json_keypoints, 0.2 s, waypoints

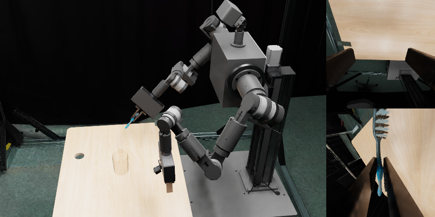R 488 -102 117, 66 5 -75, -71 38 -59, 10. L 367 417 150, -5 0 -100, 4 -100 0, 86. Camera 508 1559 1309, -9 -82 -56, -99 11 0
{"right": {"points": [409.0, -107.7, 207.7, 498.5, -107.5, 126.3, 477.0, -95.9, 108.4]}, "left": {"points": [372.7, 417.0, 270.1, 368.6, 364.1, 150.1, 364.8, 470.1, 150.4]}}

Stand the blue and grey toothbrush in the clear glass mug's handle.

{"right": {"points": [444.6, -79.1, 234.4, 551.6, -66.0, 180.7, 541.1, -65.4, 163.7]}, "left": {"points": [372.8, 417.0, 270.1, 368.7, 364.2, 150.1, 364.9, 470.1, 150.4]}}
